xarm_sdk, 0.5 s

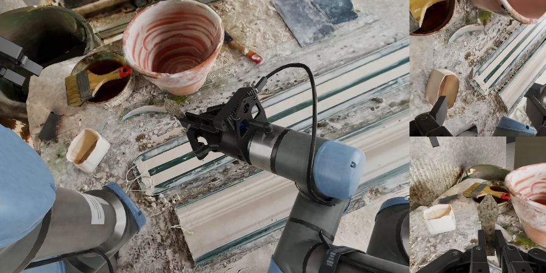R 315 71 239, 40 81 -44, 86 -49 -12, 13. L 364 396 286, -4 -58 -81, -7 -81 58, 88. Camera 74 -18 767, 37 9 -93, 10 -99 -6
right.set_servo_cartesian([314.8, 71.3, 238.7, -165.0, -63.0, 46.9])
right.set_gripper_position(128)
left.set_servo_cartesian([364.1, 395.9, 285.5, 144.4, -0.3, -4.6])
left.set_gripper_position(850)

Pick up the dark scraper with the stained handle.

right.set_servo_cartesian([324.2, 69.2, 244.5, -163.1, -63.6, 43.7])
right.set_gripper_position(0)
left.set_servo_cartesian([366.9, 386.0, 284.6, 143.7, -0.3, -5.3])
